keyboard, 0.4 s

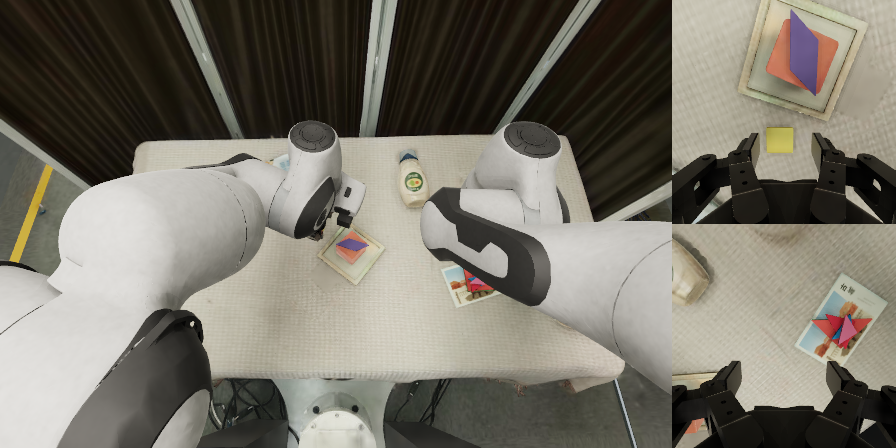R 241 719 287, 0 100 -1, 73 0 -68, 75. L -41 787 347, 0 100 0, -34 0 -94, 47. Camera 866, -1 92 40, 100 1 0

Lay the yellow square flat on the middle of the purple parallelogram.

R> x1 L> a13 f16 w9
